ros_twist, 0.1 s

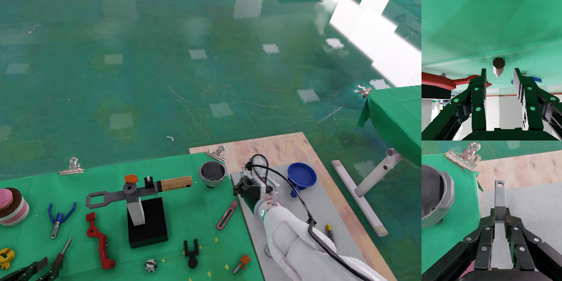R 625 -300 58, 75 -10 -66, -14 -99 -1, 13. L 483 257 27, 70 -29 -65, 38 93 0, 36. Camera 220 -48 763, 63 -19 -75, -20 -98 7

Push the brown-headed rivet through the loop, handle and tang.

right_twist: {linear: {x: 0.000, y: 0.000, z: 0.000}, angular: {x: 0.00, y: 0.00, z: 0.00}}
right_gripper: {position: 0.000}
left_twist: {linear: {x: 0.025, y: -0.007, z: -0.030}, angular: {x: 0.00, y: 0.00, z: 0.00}}
left_gripper: {position: 0.032}
